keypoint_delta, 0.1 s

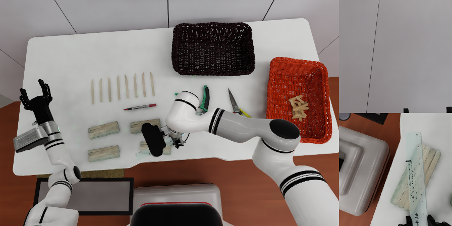R -3 840 149, -8 100 -4, -44 0 90, 26. L -477 722 304, -42 -13 90, 90 -14 41, 62. Camera 853, -2 96 28, 100 2 0

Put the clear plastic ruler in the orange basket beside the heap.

R500482500496501508504501491
